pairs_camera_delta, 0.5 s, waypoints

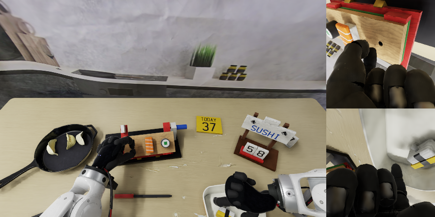R 201 280 517, -3 75 66, 87 35 -36, 58, tips -60 -126 189, -41 -200 192, -26 -129 97, -21 -133 86, 2 -125 79. L -94 133 601, 83 3 56, -35 -75 57, 0, tips -21 144 195, -7 145 184, -20 121 110, -9 124 99, 0 121 84. Camera 615, -1 -70 -72

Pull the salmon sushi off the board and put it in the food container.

R: position x=-39 y=-48 z=-9 rotation rx=+3.3 ry=+0.9 rz=+9.4 grip=+3 thumb thumb_x=+0 thumb_y=+0 thumb_z=+0 index index_x=+0 index_y=+0 index_z=+0 | L: position x=+0 y=+0 z=+0 rotation rx=-0.1 ry=+0.1 rz=+0.1 thumb thumb_x=-1 thumb_y=+1 thumb_z=+0 index index_x=+0 index_y=+1 index_z=+1
